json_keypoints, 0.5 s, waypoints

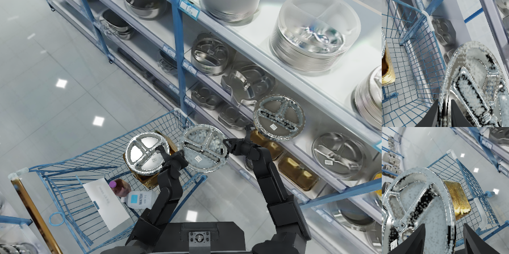R 482 -152 5, 55 64 -53, 22 -73 -65, 41. L 433 58 7, 77 -27 -57, 22 -72 65, 11. Camera 77 17 1067, 41 0 -91, -2 -100 0
{"right": {"points": [415.7, -229.6, 68.3, 475.1, -130.1, 24.8, 488.9, -174.7, -15.1]}, "left": {"points": [340.3, 90.6, 75.2, 436.8, 46.4, 17.1, 429.8, 69.1, -3.4]}}

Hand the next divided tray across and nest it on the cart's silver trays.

{"right": {"points": [424.2, -265.9, 125.4, 488.2, -172.5, 74.9, 501.9, -221.3, 39.8]}, "left": {"points": [337.4, 108.9, 70.7, 436.7, 79.7, 9.2, 430.6, 93.4, -4.0]}}
